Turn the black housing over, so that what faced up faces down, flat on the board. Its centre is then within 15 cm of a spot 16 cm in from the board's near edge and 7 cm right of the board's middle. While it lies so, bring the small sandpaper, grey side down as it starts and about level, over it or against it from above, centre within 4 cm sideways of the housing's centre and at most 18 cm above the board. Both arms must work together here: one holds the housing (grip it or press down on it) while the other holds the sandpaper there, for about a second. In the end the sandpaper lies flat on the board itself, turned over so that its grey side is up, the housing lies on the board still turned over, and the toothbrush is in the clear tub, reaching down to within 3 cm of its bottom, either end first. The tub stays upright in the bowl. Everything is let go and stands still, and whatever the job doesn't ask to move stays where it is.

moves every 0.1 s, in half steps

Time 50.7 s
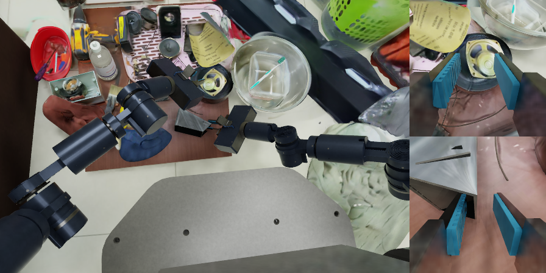C576 R526738314438574527546507588025e628640272 L516705345556567549569495427032e431644251

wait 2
L496504500e498500500
L486512498500502502500e496502498
L470522497497502506500e495504493
L458530495497502508500e491508491
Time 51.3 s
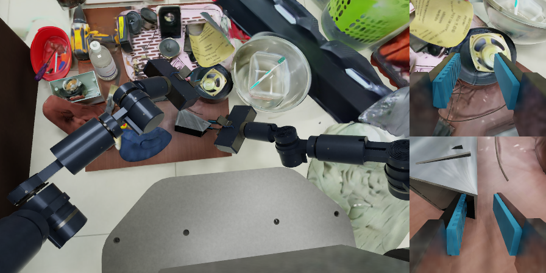C576 R526738314438574527546507588025e628640272 L512707345555568548568497426032e430645250

L447540490497504508500e487510487
L439548483495506508500e486512484
L434552479493508509500e486512482
L430552474493508509500e484512482
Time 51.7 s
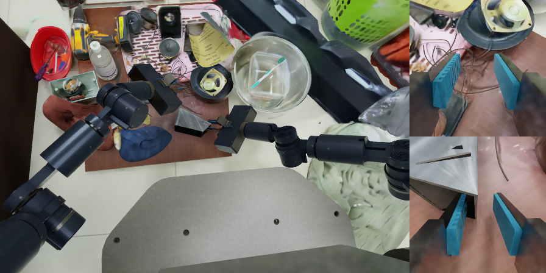C576 R526738314438574527546507588025e628640272 L498718342552574543563500423032e427648247

L429552468493510507500e480514478
L428552462495512506500e480514476
L432548458496512502500e481514474
L436546457496514502500e482512476
